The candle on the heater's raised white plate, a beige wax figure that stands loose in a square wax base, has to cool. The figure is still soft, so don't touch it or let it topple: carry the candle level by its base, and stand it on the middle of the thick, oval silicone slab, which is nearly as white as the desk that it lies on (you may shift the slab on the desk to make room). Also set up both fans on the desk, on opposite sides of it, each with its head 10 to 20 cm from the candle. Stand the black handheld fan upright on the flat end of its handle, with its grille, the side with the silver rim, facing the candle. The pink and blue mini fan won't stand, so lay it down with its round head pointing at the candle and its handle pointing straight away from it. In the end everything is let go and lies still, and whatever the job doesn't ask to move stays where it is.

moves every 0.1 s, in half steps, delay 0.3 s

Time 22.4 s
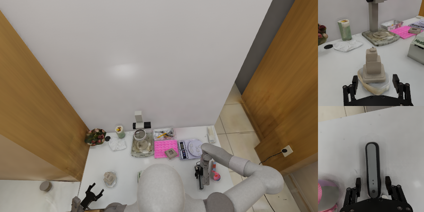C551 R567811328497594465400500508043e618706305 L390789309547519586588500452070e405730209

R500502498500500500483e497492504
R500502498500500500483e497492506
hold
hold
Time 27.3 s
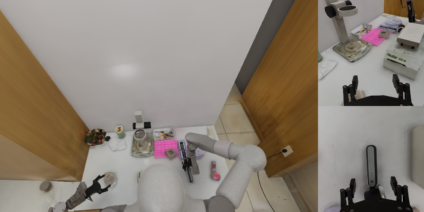C551 R547797339505593464401500487069e600694325 L409768314571530563566502425070e394712211

R504502503
hold
hold
hold
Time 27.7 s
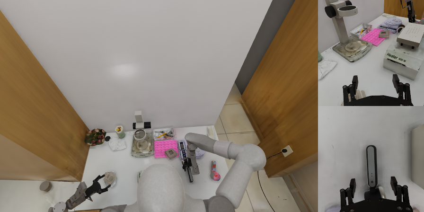C551 R547797340505593464401500487069e599693326 L409768314571530563566502425070e394712211

hold
R500514500500500500495
R500528500502500500495
R498542498500500500489
R496550497500500500492
R497548495500500500489
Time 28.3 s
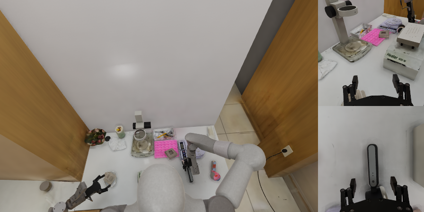C551 R547799340505593465401500487067e599694326 L409768314571530563566502425070e394712211

R497542493498500500493
R496530497498500500491
R496522497500500500494
R496512499500500500460
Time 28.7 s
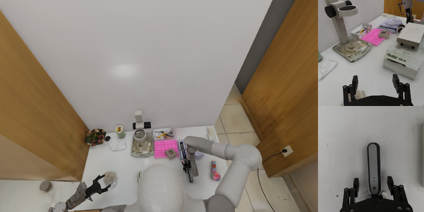C551 R548808340505594465401501487055e598699327 L409768314571530563566502425070e394712211

R498504500500500502460
R496500499500500502469
R498500500500500500481
R498500500500500500481
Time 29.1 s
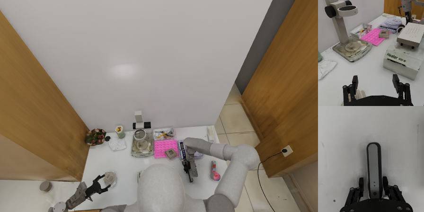C551 R547812340506593465401501487032e596701328 L409768314571530563566502425070e394712211

R498500500500500500481
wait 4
R498488498
R498476498
R500464502
R501460504502498502490 Le511522494
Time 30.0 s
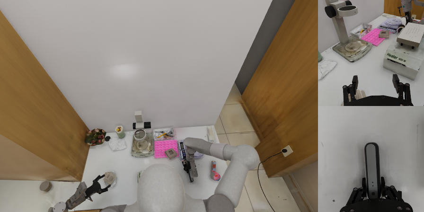C551 R547812340505593465401501487026e597701328 L409768314571530563566502425070e394712211

R492450509507494507490 Le513526492
R486442514513490510490
R472436526520482517490
R464434533523478522490
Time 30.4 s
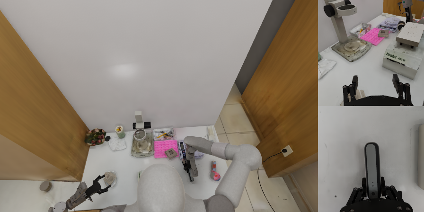C551 R546805339504594465401499486026e598698327 L409768314572530563566502425070e395714211

R453430541528474529490
R446428546533470534490
R442426545534468538490 L515500510500506502500
R440428545534466538490 L531498519498512502500
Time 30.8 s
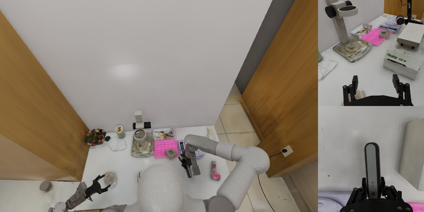C551 R540793345496598478405489472026e604694322 L409768314571530563566503425070e395715211

R437436537532466538490 L544494529497516504500
R433442526532466538490 L548494532497518506500
R427454511530466537490 L557490537497522506500
R421460501528466537490 L564490543497524506500e461502554
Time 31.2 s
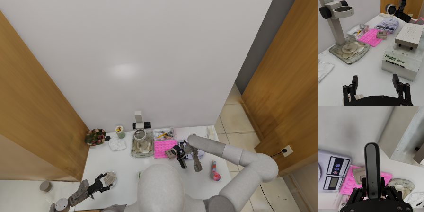C551 R527779355472596500420477445026e611696315 L413768317574531559562502421070e393715213

R413472488526464539490 L568490545497526506500e455498568
R408478481526462539490 L569490548497526506500
R405486471524460538490 L569490548497526506500
R400488466524460538490 L570490546497526506500
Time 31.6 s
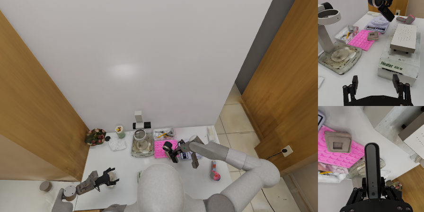C551 R510769358445583510445474421026e614701312 L425767325581536547549502413070e386714223

R402492464525460536490 L568492543497526508500
R402492468525462536490 L566494543497526508500
R411494472521466532490 L556494539497522506500
R421496473518468529490 L547496534497520506500
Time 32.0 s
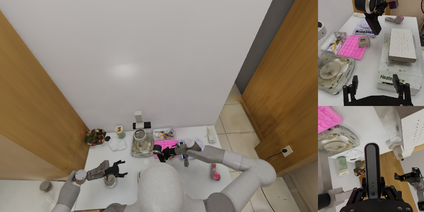C551 R490764353422562506478481404026e612706314 L439765334587539531533502406070e377709241

R433496477516472525490e459542530 L540498529497518506500
R440498480515478521490e459540526 L538500526497516506500
R463496488506488513490 L520500515497508504500
R486500496 L505500505
